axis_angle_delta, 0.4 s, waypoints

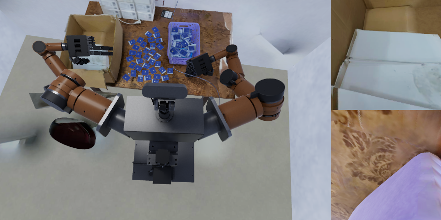R 432 -196 39, 46 14 -88, -4 -98 -18, 35, tips -88 -74 148, -114 -133 140, -66 -124 145, -37 -90 44, -19 -109 36. L 429 515 202, 29 1 -96, 64 -75 18, 151, tips -94 46 167, -183 208 115, -159 232 111, -37 91 43, -18 109 35. Camera -292 -12 1364, 28 1 -96, 4 -100 0

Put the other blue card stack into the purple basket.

right position: 3.0 4.7 15.0; rotation: -0.27 0.24 -0.93 17.9; gripper: 3.2; thumb: 0.0 0.0 0.0; index: 0.0 0.0 0.0; middle: 0.0 0.0 0.0; ring: 0.0 0.0 0.0; little: 0.0 0.0 0.0
left index: 0.0 0.0 0.0; middle: 0.0 0.0 0.0; little: 0.0 0.0 -0.1
